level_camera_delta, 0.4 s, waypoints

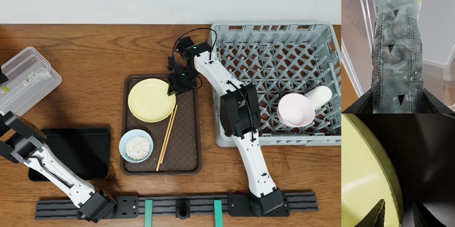R 10 880 413, -47 85 -22, 79 52 31, 26. L -655 779 352, -45 89 8, 68 40 -62, 35. Camera 907, 0 94 35, 100 0 0

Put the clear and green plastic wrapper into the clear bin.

R501498501500500500496 L501534498496501494494
